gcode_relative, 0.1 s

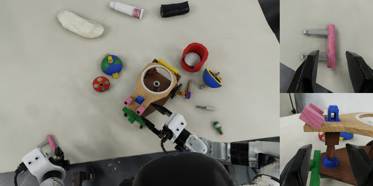R 262 2 102, 72 70 -1, 70 -72 0, 46. L 194 309 38, 72 29 -63, 45 -89 10, 36. Camera 94 49 686, 37 -5 -93, -13 -99 0

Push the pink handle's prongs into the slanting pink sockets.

T1 G91 G1 X0.0 Y0.0 Z0.0 A0.0 B0.0 C0.0 S45.5
T2 G91 G1 X0.0 Y0.0 Z0.0 A0.0 B0.0 C0.0 S37.7
